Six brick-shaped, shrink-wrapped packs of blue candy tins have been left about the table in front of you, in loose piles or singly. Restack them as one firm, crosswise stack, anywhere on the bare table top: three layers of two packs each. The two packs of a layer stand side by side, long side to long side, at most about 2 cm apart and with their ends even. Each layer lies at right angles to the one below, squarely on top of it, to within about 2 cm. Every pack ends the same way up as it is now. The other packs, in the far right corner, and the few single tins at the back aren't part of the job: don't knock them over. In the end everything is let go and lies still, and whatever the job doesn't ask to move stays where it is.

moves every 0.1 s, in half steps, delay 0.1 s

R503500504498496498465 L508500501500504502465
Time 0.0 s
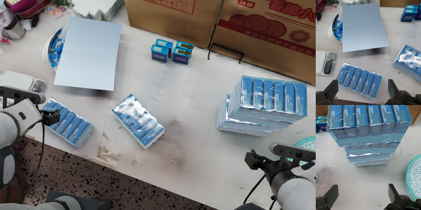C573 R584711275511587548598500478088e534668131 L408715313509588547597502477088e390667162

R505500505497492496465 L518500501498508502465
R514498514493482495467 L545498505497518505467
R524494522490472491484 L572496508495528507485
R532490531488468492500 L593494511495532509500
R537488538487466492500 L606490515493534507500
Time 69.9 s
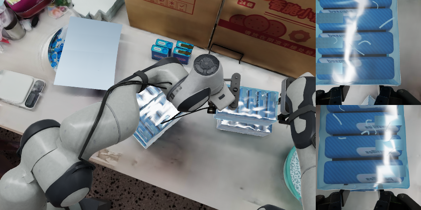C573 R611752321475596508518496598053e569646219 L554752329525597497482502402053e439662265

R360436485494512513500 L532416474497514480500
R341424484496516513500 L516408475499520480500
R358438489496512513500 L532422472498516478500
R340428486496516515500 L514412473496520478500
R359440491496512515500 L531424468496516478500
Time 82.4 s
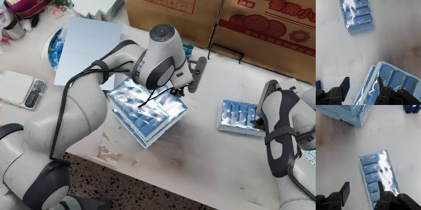C573 R592744314473596513539499592053e558641205 L529748340526596489463499407053e429655263

R593572521495480493500 L550548486503484504500
R601578522495478493500 L556552483503482504500
R586568518495480495500 L545542489505486503500
R590574519495482495500 L549544488505486503500
R592578519495480495500 L553546489505484503500
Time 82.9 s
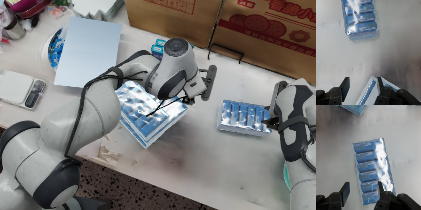C573 R604752316473596511531498595053e564644214 L538756336526596491471499404053e434658265

R598584518495478495500 L561550488503482504500
R584574514493482495500 L549540492503486504500
R585580512493484495500 L554546497503488504500
R587584510493484495500 L559550500504488501500
R590586507493482495500 L563554502504486501500
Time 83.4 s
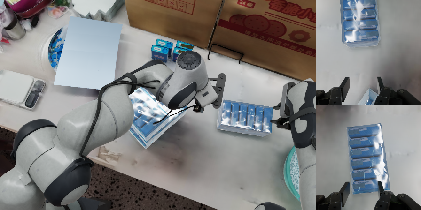C573 R616760318472596509524498597053e571648223 L548764331526596492478498402053e439663266

R578578505493484495500 L553544503504490501500
R574576504495488495500 L550542506504492501500
R565574501495488495500 L542536509504494501500
R559570500495490495500 L538534512504494501500
R557566499495490495500 L535530513505494503500
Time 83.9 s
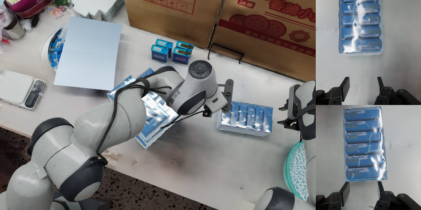C573 R625768319472596507520498598053e577653228 L557773329526596493481498402053e445669268

R551562500495492495500 L531526513505494503500
R542554499495492495500 L522516513504494501500
R538552500495492495500 L516514513504496501500
R534552498497492494500 L512512514504496501500
R534554496497492494500 L511514514504496501500
